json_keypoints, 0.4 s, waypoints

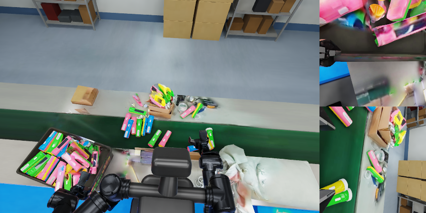R 464 -224 171, 81 12 -58, 16 -99 2, 107. L 49 493 114, 32 -6 -95, -25 -97 -2, 0. Camera -122 34 1388, 57 3 -82, 8 -100 2
{"right": {"points": [367.6, -237.8, 240.7, 454.2, -161.2, 169.9, 474.2, -286.1, 172.1]}, "left": {"points": [10.6, 501.2, 227.7, 46.3, 483.8, 114.0, 51.3, 503.1, 114.4]}}

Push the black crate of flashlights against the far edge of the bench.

{"left": {"points": [9.1, 475.0, 227.5, 44.4, 456.4, 113.9, 49.1, 475.9, 113.9]}}
